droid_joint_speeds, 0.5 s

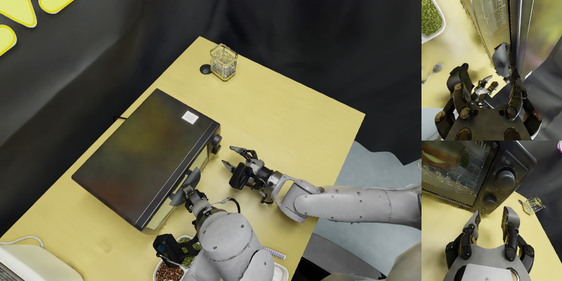R joints -99 -74 66 -98 -111 29 9, 437 -190 92, 99 -6 -13, 1 -86 51, 48. L joints 6 -63 6 -111 -122 14 68, 426 2 185, 54 -19 -82, 77 -28 57, 83. Camera 327 67 765, 25 -36 -90, -83 -56 0

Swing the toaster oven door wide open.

[-0.35, 0.27, 0.19, -0.51, 0.26, -0.20, 0.11, 0.59, 0.05, -0.08, 0.05, 0.18, 0.08, 0.01, -0.11, 0.30]
